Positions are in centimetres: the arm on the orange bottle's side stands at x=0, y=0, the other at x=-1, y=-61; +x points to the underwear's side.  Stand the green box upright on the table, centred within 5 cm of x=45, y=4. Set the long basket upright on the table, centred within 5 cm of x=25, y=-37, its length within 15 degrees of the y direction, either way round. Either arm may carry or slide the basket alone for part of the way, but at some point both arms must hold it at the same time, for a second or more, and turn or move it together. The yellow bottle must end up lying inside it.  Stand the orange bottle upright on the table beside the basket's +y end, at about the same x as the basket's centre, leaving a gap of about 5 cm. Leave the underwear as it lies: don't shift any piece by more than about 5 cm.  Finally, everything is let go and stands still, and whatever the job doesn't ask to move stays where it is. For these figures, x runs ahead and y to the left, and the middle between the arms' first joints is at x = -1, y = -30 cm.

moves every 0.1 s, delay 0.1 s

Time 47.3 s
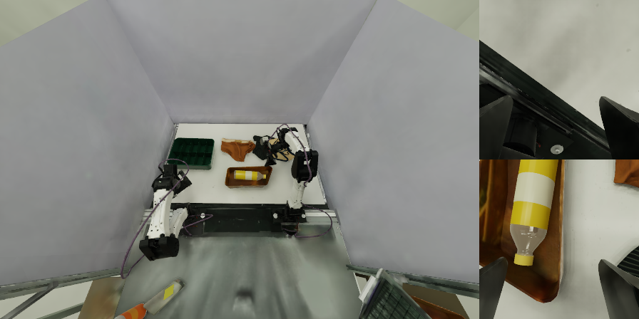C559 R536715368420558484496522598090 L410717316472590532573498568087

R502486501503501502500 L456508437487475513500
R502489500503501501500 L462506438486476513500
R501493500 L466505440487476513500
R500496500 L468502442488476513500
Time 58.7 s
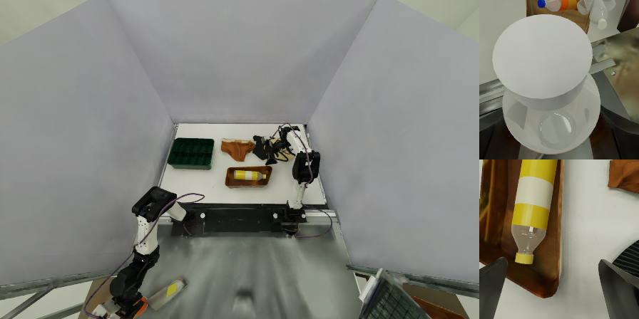C559 R537711369419557487497518598090 L376711190463523410407501538057

L470500583505526497490
L470507586507529496490
L472515588509530495490
L475521590510531493490
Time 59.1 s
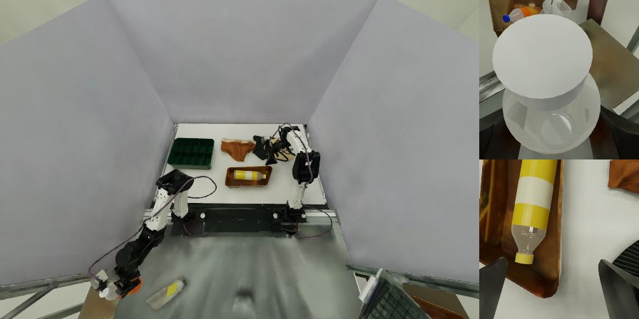C559 R537711369419557487497518598090 L369702212444516419418503557057

L476525592511532492490
L479528593511533491490
L482530593511533490490
L487533592512534489490
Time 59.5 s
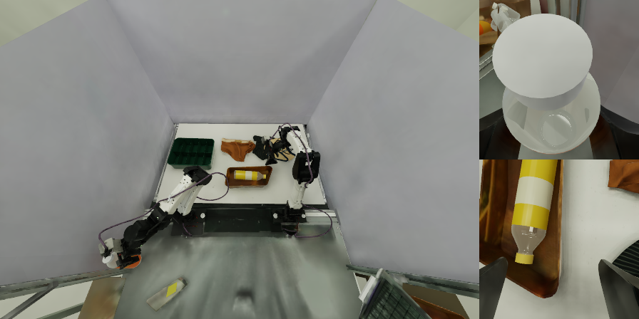C559 R537711369419557487497518598090 L363698238422514439439505579057

L491534592511534488490
L497533590510535488490
L500533589509536487490
L507530585507536487490
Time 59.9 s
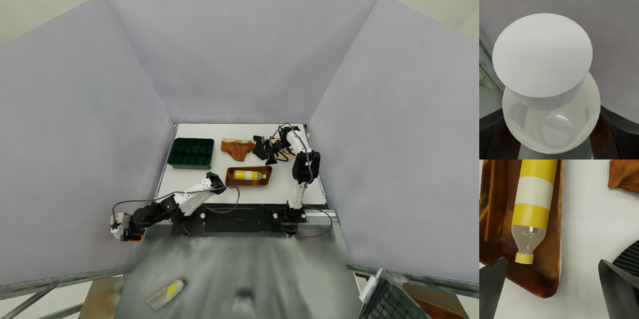C559 R537711369419557487497518598090 L361698265406514469470505595057

L511526583505536487490
L518521578504536488490
L522516574502535490490
L527512566501533491490
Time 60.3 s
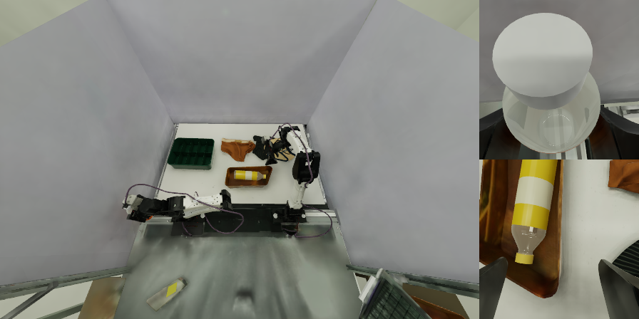C559 R537711369419557487497518598090 L364702290403520511512504599057

L530507563500533493490
L534505558500532493490
L535504553500531494490
L539504549500531495490
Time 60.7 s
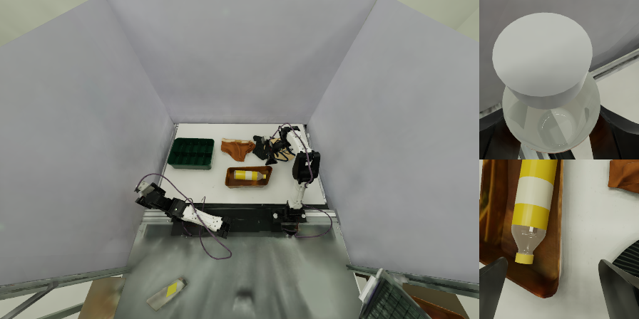C559 R537711369419557487497518598090 L374704311416522549551504586057

L541505547499531495490
L545506544499531496490
L547508543498532496490
L549510540497531496490
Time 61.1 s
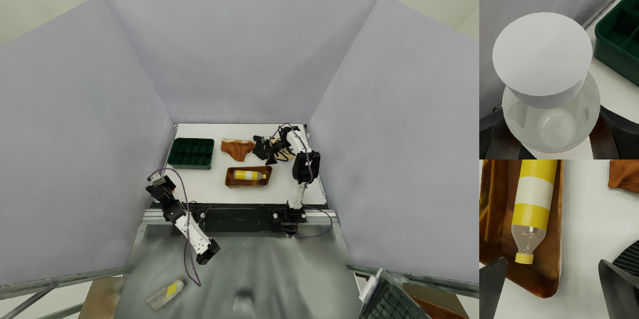C559 R537711369419557487497518598090 L388704326441522578580503559057

L550512540497530496490
L555514539496530496490
L558516538496530497490
L562514534498529498490
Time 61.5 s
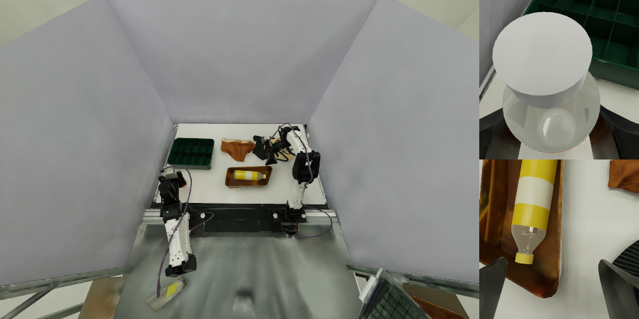C559 R537711369419557487497518598090 L406705337475524594597503525057

L565511531499528498490
L570510527500528498490
L572507523500527498490
L568507518500521498490
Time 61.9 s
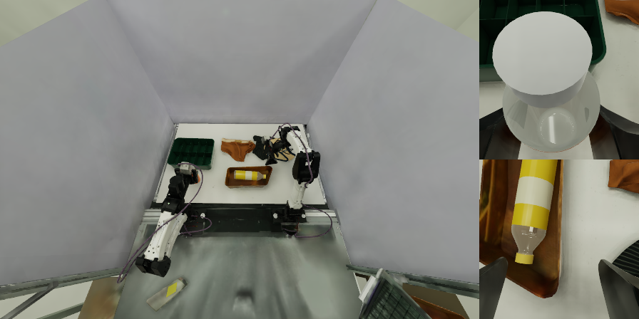C559 R537711369419557487497518598090 L427709344510527596599503489057

L563505514501515498490
L553507510502514498490
L543510508502514497490
L526515507502509497490
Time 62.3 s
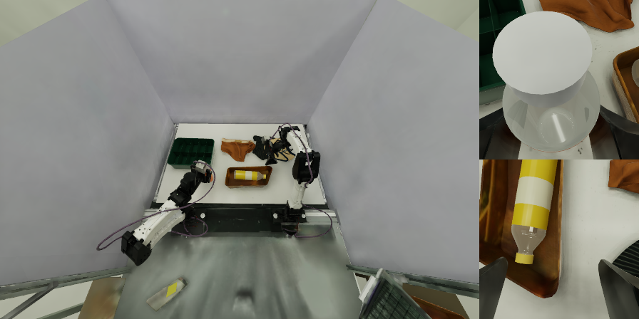C559 R537711369419557487497518598090 L447712346532528591594503466057

L519520504501507498490
L513521501501506498490
L511521499500505498490
L509516499500504499490
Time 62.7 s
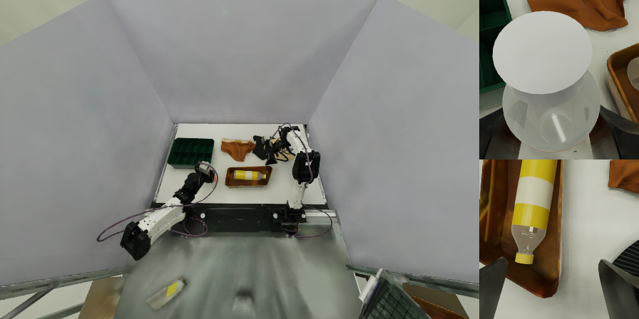C559 R537711369419557487497518598090 L450717348535527590593502463057

L508513499500504499490
L508508499500504499490
L507508498499504500490
L506508497498503500490
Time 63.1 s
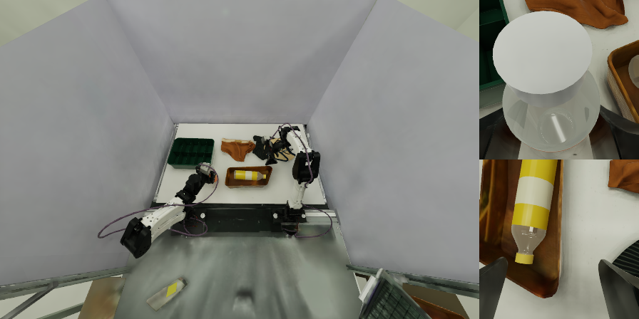C559 R537711369419557487497518598090 L451720348536525590593502462057

L505509496498503501490
L505510496497503501490
L505511496497503501490
L504510496497503501490
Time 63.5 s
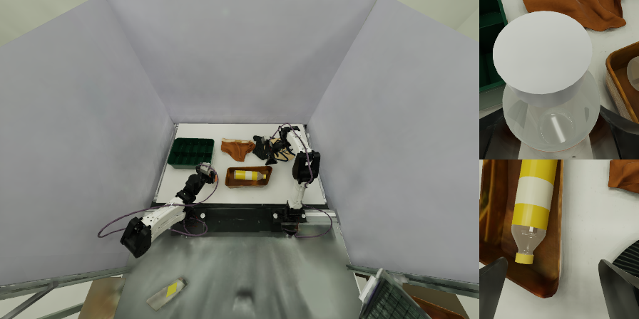C559 R537711369419557487497518598090 L451720348537524590592502462057

L503507497498502501490
L502507496497502501490
L501508497497501501490
L500507497497501501490
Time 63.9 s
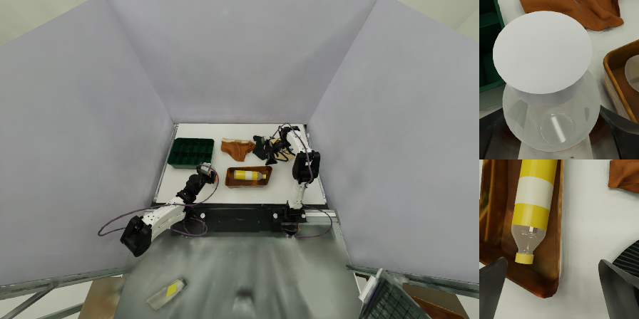C559 R537711369419557487497518598090 L452720348538524589592502461057

L499507497497501502490
L499506497
L499507498497500502490
L499507498497500501490
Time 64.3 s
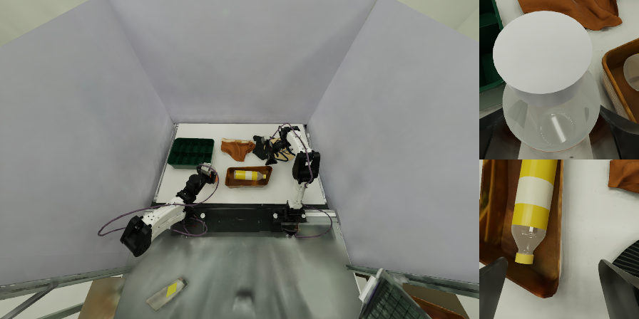C559 R537711369419557487497518598090 L452720348538524589592502460057

L499507498
L499505498
L499505498
L499505498
L499505498
L499506498
L498505498
L498504499
L498504499
